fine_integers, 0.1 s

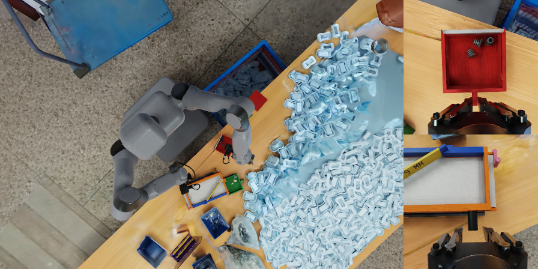R 340 -122 112, 24 -9 -97, -37 -93 0, 35. L 422 210 46, -2 0 -100, -35 94 0, 9. Camera 153 167 2011, 3 -2 -100, 69 72 1
33977,-12233,11243,30171,-5716,3981,3501,42195,21025,4595,5538,-30760,-16,900

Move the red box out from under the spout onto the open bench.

33966,-12238,11236,30177,-5718,3963,3556,42095,18051,4548,1076,-31221,-35,0
